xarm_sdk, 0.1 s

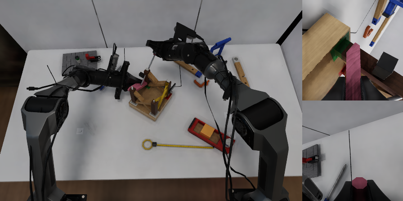R 524 -21 185, 57 47 -68, -2 -82 -58, 13. L 449 58 78, 6 -91 -42, 49 -34 80, 13. Camera 1 4 861, 43 1 -90, -3 -100 -2
right.set_servo_cartesian([523.9, -20.7, 185.4, -139.5, -27.1, -22.5])
right.set_gripper_position(110)
left.set_servo_cartesian([449.5, 58.2, 78.3, 117.6, 25.3, 16.6])
left.set_gripper_position(111)

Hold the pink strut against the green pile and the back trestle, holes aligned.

right.set_servo_cartesian([518.7, -17.1, 180.5, -139.5, -27.2, -22.6])
right.set_gripper_position(88)
left.set_servo_cartesian([449.6, 58.1, 78.4, 117.6, 25.2, 16.6])
left.set_gripper_position(0)
